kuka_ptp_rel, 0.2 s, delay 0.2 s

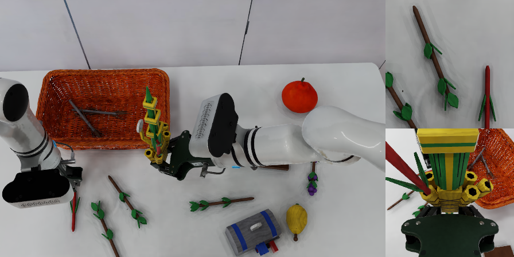R joints 60 87 20 70 149 -18 -82, 402 48 150, 23 75 -62, 96 -28 0, 24. L joints -48 -103 -79 -46 136 -83 157, 387 251 44, -1 0 -100, -10 100 0, 17. Camera 110 -6 764, 50 -1 -87, -2 -100 0

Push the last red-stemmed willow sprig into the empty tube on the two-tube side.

R: GRIP(0.0)
L: PTP_REL {A1 -0.04, A2 -0.01, A3 -0.01, A4 0.21, A5 0.00, A6 0.12, A7 0.11}
L: GRIP(17.8)
